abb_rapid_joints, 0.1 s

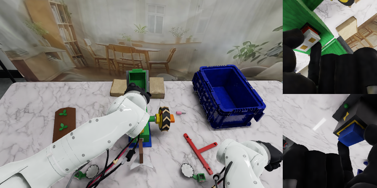R joints -100 -87 98 -107 -121 38 58, 348 -427 73, 18 2 -98, -12 99 -1, 37, tips -22 -131 200, -9 -174 194, -30 -137 94, -13 -136 82, 2 -128 80. L joints 52 -74 -32 -93 86 21 -56, 516 -1 164, 0 -1 -100, 100 4 0, 23, tips -31 151 185, -20 171 180, -29 139 86, -18 136 76, 1 130 70. Camera 86 -10 715, 68 0 -73, -1 -100 0
T_ROB_R: MoveAbsJ [-99.8,-87.1,98.0,-106.5,-121.1,38.3,58.3], vmax, fine, tool0;
T_ROB_R: g_MoveTo 37.4;
T_ROB_R: Set_thumb [-22.0,-131.2,200.1];
T_ROB_R: Set_index [-8.5,-174.1,194.0];
T_ROB_R: Set_middle [-29.6,-137.4,94.5];
T_ROB_R: Set_ring [-13.3,-136.4,82.4];
T_ROB_R: Set_little [1.9,-128.4,80.1];
T_ROB_L: MoveAbsJ [52.2,-74.4,-32.0,-92.7,85.8,21.3,-55.6], vmax, fine, tool0;
T_ROB_L: g_MoveTo 22.7;
T_ROB_L: Set_thumb [-30.8,150.7,184.8];
T_ROB_L: Set_index [-20.5,170.8,179.6];
T_ROB_L: Set_middle [-29.0,139.0,85.6];
T_ROB_L: Set_ring [-17.9,135.9,75.7];
T_ROB_L: Set_little [0.9,130.2,69.6];

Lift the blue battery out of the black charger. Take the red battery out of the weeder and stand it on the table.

T_ROB_R: MoveAbsJ [-99.9,-87.1,97.9,-106.2,-121.2,38.3,58.5], vmax, fine, tool0;
T_ROB_R: g_MoveTo 24.8;
T_ROB_R: Set_thumb [-22.5,-130.7,200.4];
T_ROB_L: g_MoveTo 12.6;
